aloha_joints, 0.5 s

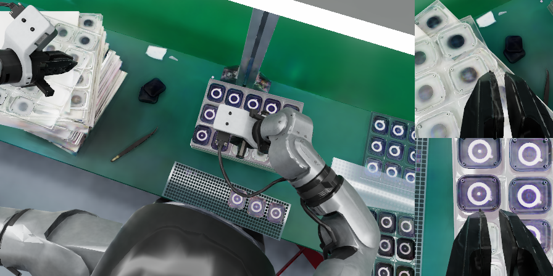R joints -63 -23 53 -1 3 54 63, 258 33 77, -7 46 -89, 99 16 0, 11. L joints 48 84 70 -7 -55 54 -48, 227 347 208, 60 -22 -76, -34 -94 1, 8. Camera 102 20 720, 20 9 -98, 43 -90 0
[0.846, 1.471, 1.229, -0.123, -0.964, 0.935, -0.844, 0.09, -1.099, -0.407, 0.927, -0.019, 0.055, 0.945, 1.098, 0.14]

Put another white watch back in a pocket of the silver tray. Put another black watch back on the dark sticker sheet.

[0.854, 1.513, 1.238, -0.018, -0.926, 0.958, -0.871, 0.08, -1.126, -0.386, 0.920, 0.032, 0.059, 0.920, 1.107, 0.13]
